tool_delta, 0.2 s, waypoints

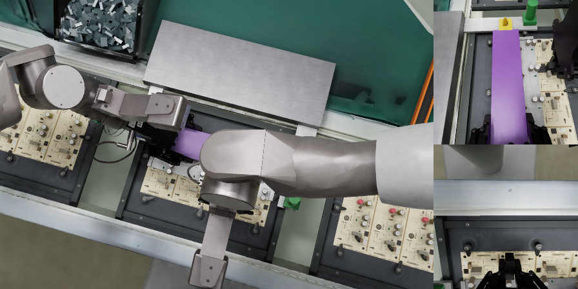R 0 849 81, -2 100 -7, -96 0 28, 12. L -63 840 189, 68 71 -18, -27 0 -96, 50. Camera 854, -2 98 22, 100 2 0

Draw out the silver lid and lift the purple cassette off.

R510501501500501499488 L500500500500500500459
